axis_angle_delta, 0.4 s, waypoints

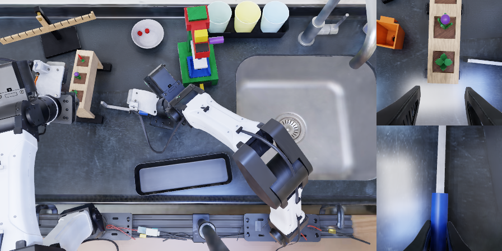R 311 104 29, 11 45 -88, 99 -15 5, 16. L 297 298 164, 44 -4 -90, -8 -100 0, 47. Camera 60 0 885, 24 0 -97, 1 -100 0

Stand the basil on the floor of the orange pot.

right position: -0.6 0.3 -0.5; rotation: -0.09 1.00 -0.02 1.4; gripper: 0.0
left position: 1.5 0.1 0.7; rotation: 0.00 -0.99 -0.15 4.0; gripper: 4.7
